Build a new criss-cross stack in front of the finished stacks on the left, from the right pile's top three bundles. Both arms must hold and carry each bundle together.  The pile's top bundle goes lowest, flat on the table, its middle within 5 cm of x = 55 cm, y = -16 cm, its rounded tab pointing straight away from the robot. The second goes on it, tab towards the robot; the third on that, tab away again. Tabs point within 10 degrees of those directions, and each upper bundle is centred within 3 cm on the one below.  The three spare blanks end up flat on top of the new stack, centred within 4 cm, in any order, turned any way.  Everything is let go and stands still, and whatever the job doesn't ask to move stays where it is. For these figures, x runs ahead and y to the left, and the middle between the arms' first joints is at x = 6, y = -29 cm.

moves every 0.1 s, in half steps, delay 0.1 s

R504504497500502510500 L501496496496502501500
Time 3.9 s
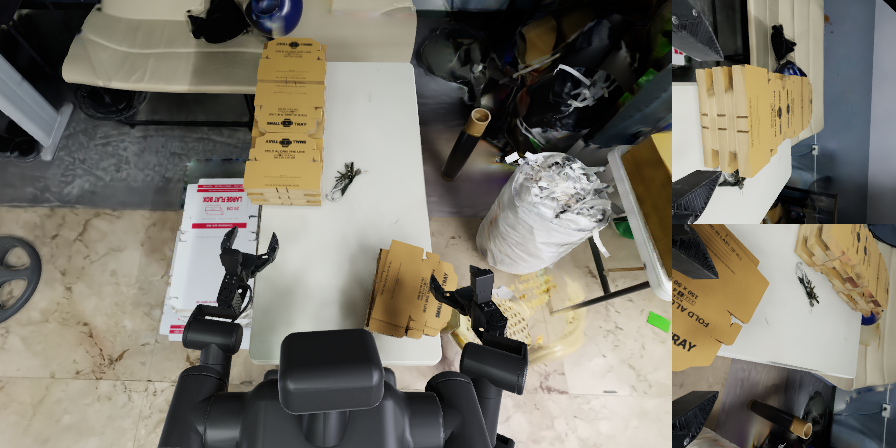C567 R582760328482560578597499524108e574746205 L446755359518524595598498482108e424751215

R507508495497502519500 L505494491492504499500
R517510493495504529491 L506486489490506500495e462494515
R521510492495504533491 L504486489490506500495e456494517
R523510494496506535487e503504516 L502484489490506502492
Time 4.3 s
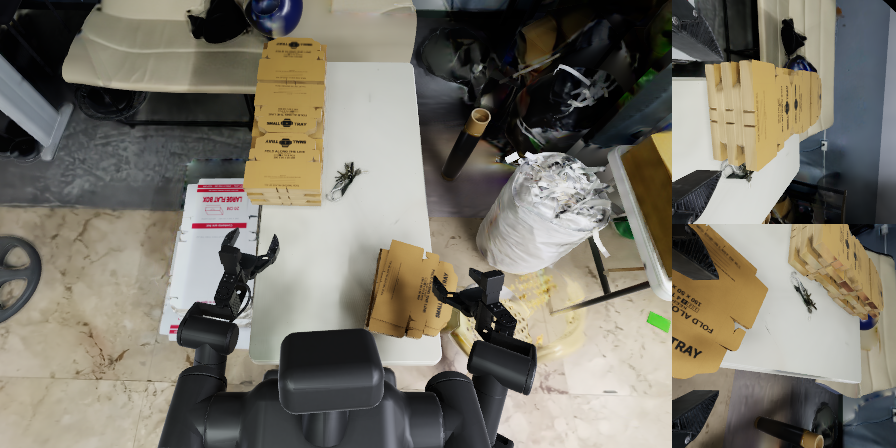C567 R583762326471558576596517523103e574747207 L447755357521532592598496479106e421751218

R523512494496506535491e509502515 L506484487488506500494
R529512493495506533489 L506480487486506500493
R523512492496506535493 L504478487486508500495e479500542
R519514493496506535490 L504478487488508500494e477500544
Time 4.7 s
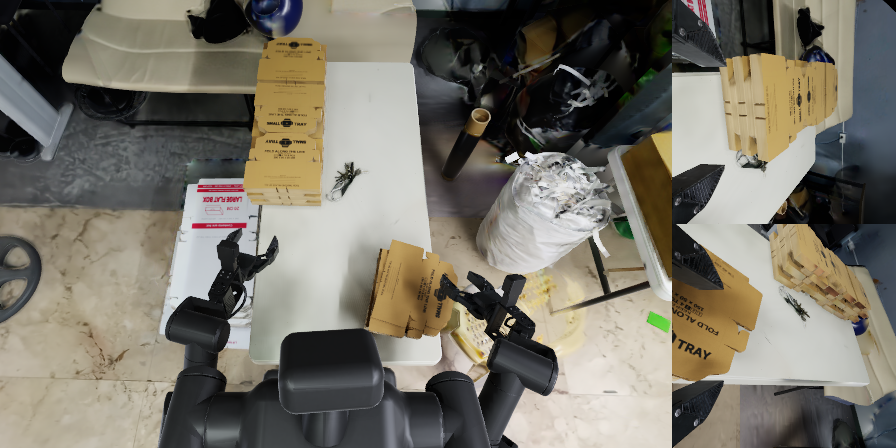C567 R587764324460552576589542519090e574748211 L449753353527542587596492474098e419751224

R517514495496506535492 L500480488488506502495
R517514495494506536489e520496511 L504480487488506500493
R517514495496506535492e526494508 L506476489488506500495
R523518492493506534490 L504478489486506500493e487496569
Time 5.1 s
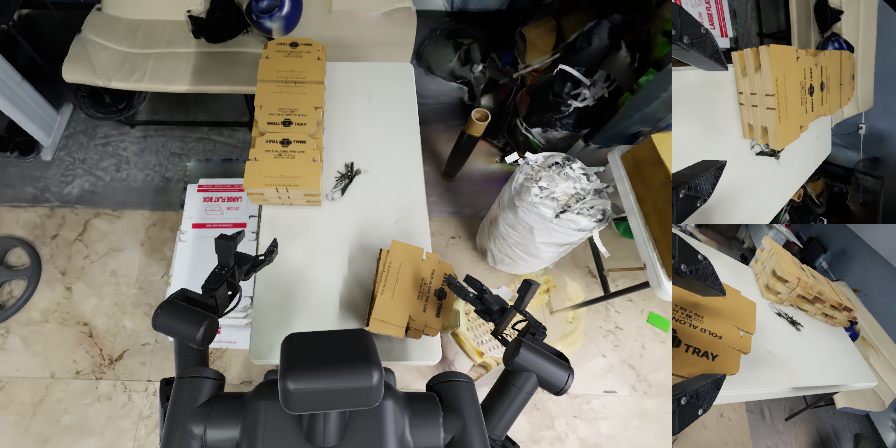C567 R589767323450543575576564514078e576748214 L450751349530552580595490470092e416751234

R517520493494504536493 L507476491488508500495e448480566
R515516495496504535490 L494482489486506500493
R515518495496504535492 L496484487484506501495e421460552
R513518496496504537489e527490506 L498486486482508501494e416452545
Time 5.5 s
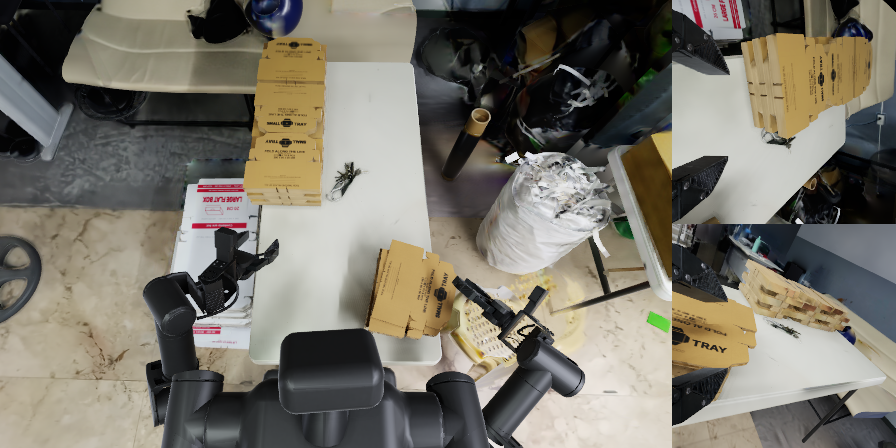C567 R592771322442532575558581510068e580748217 L453747346535558573593486467085e408747244

R513518496496504537492e531488503 L500488488482508501495
R517524491492506534489 L502490488484506501493
R513522494494504536493 L506492485484508501495e416430516
R512516496496504537490e530488509 L506492485484508501494e419424516
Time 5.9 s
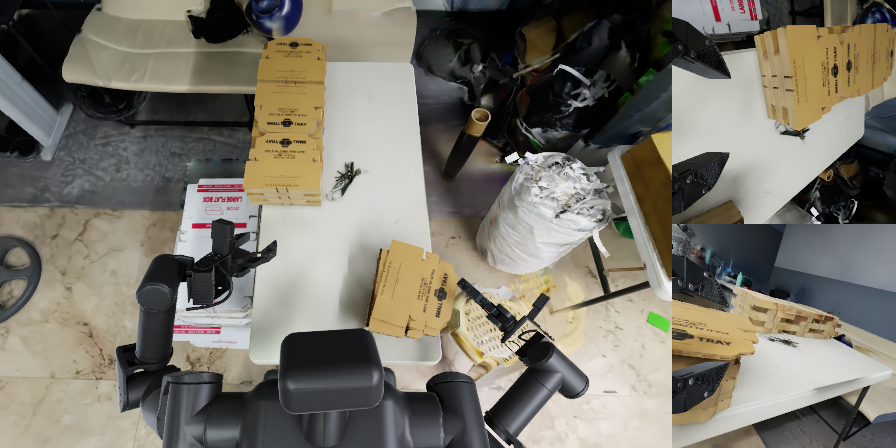C567 R594774321438518576535594506056e584746218 L454744343539566564591481463078e394737251

R512518496495504533493e533484505 L504494485486506502500
R509518494493502519495 L504498489490504502500
R507516495495502517492 L503498493494504501500e473466507
R506508497497502519494 L501498496494504501500e474466504
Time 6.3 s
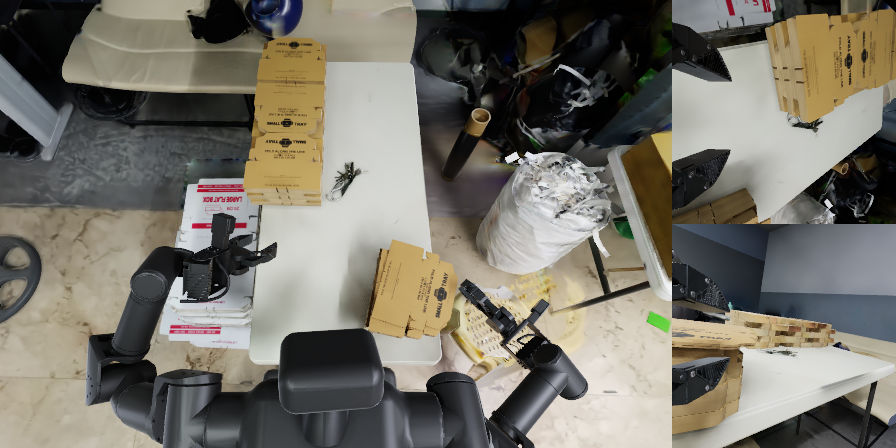C567 R596777320437510577518598502048e589744220 L454743341541571557590479462075e384727253

R506512497497502521495e525486502 L501498494494502501500
R504506499498500514500e528484497 L501498496
R507518493494500513500 L503496493494502501495
R505514495497502517500 L505494491492504501495e482468511
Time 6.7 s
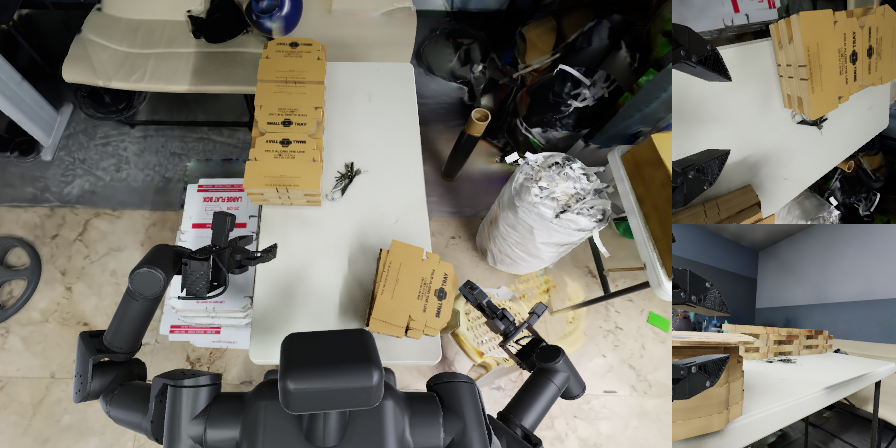C567 R597779319437503578506600501044e593742221 L455743339542573554589477461074e381722254

R504508499498502512500 L501496496496504501500
Re514490498
Re513490494
R499506494
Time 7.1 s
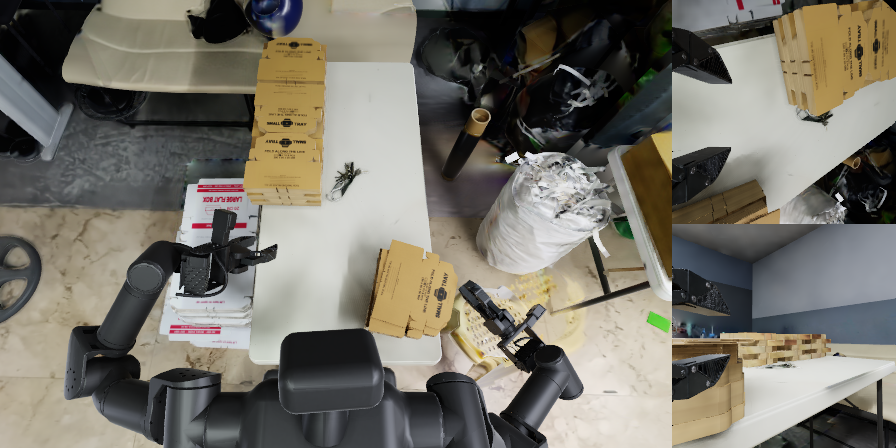C567 R598779320438500578500600500044e594741221 L455742339543574552589477460071e379719255

R499504496
hold
hold
hold
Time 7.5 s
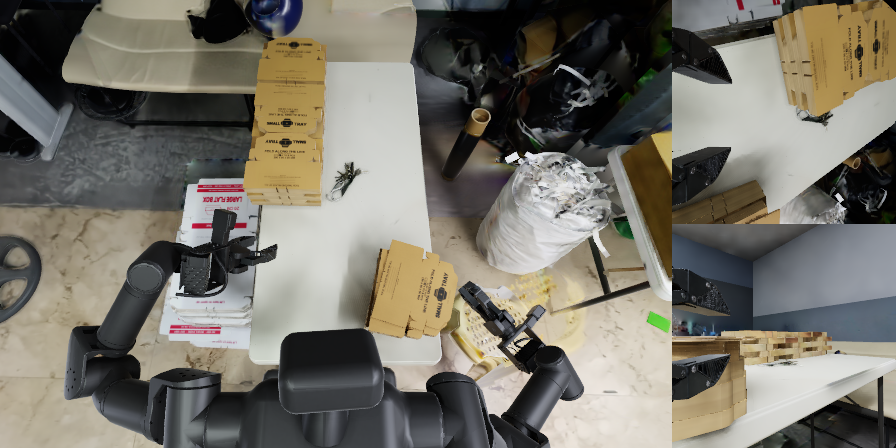C567 R597780319438500578500600500044e594741222 L455742339542574552589477460071e379720255

R487498520
R472496539
R467490546
R471488543e494506515
R484490527502500502476e507496503
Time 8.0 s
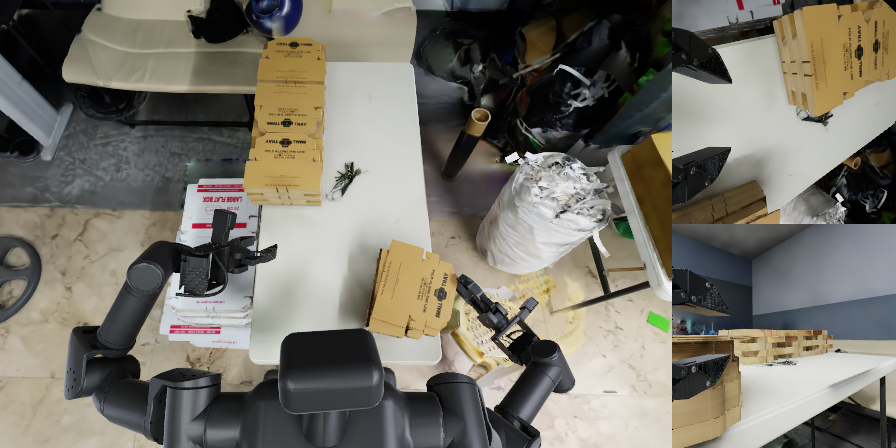C567 R592778327438500578500600500044e592743224 L455742339542574552589477460071e379720255

R495500505500498500476
R500502498498500498462
R500498500500500500474
R500496500500500500486e516488487
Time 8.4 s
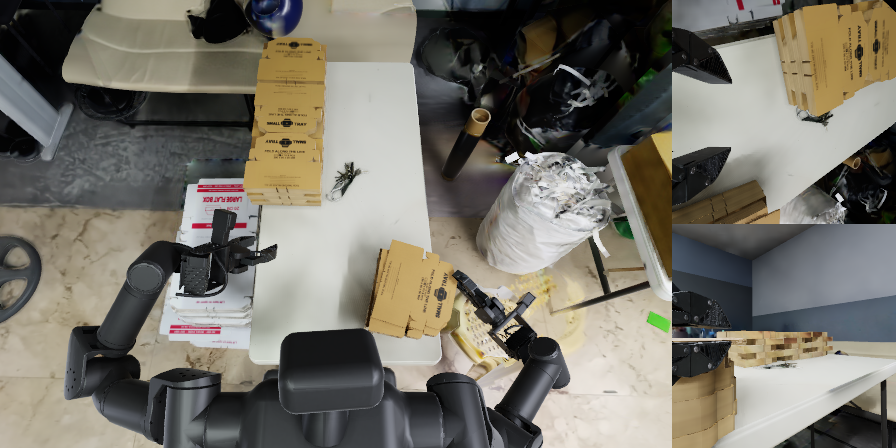C567 R591778328438500578500600500005e594742224 L455742339542574552589477460071e379720255

Re520484485
R499506494
R497504496
R500480500
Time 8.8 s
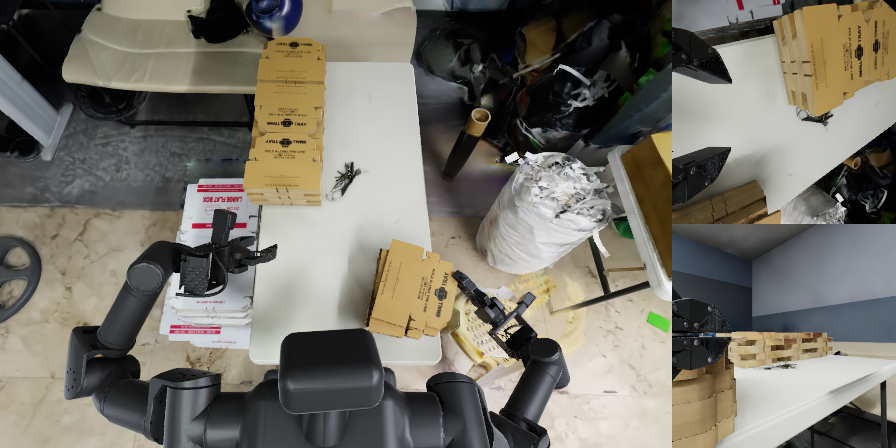C567 R591778328437501578501600499005e595741222 L455742339542574552589477460071e379720255

R500456502
R502434502
R502426500e510488474
R504450499e514486477
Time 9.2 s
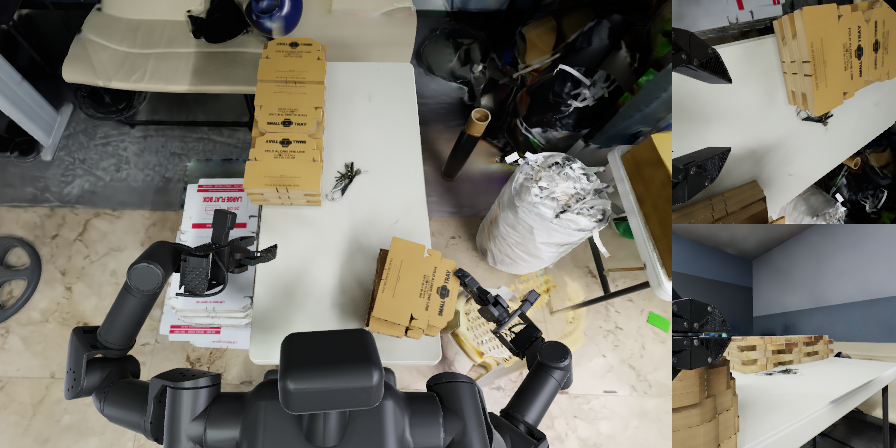C567 R591766329438499578499600501005e595741221 L455742339542574552589477460071e379720255

R501494494
R497506496
hold
hold
